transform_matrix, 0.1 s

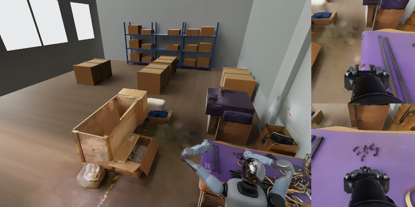R 712 -141 34, 57 2 -82, 4 -100 1, 10. L 623 311 115, 57 -1 -82, 1 -100 1, 42. Camera -922 442 1565, 84 27 -47, 31 -95 0
right matrix: 0.820 0.041 0.571 0.712 0.036 -0.999 0.019 -0.141 0.571 0.005 -0.821 0.034; gripper: 0.010
left matrix: 0.819 0.005 0.573 0.623 0.010 -1.000 -0.005 0.311 0.573 0.010 -0.819 0.115; gripper: 0.042

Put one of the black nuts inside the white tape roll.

right matrix: 0.818 0.067 0.571 0.702 0.057 -0.998 0.035 -0.140 0.572 0.004 -0.820 0.037; gripper: 0.000
